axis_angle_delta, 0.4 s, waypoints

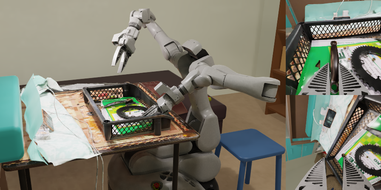R 436 25 267, 53 51 -68, -56 -39 -73, 55. L 372 212 37, 78 -16 -60, -21 -98 -1, 24. Camera 879 1625 720, -32 -88 -34, -94 34 0

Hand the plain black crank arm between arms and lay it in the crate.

right position: 0.0 0.0 -0.1; rotation: -0.84 0.54 0.04 0.3; gripper: 5.6
left position: 0.0 0.0 -0.6; rotation: -0.95 -0.29 0.09 0.4; gripper: 4.6
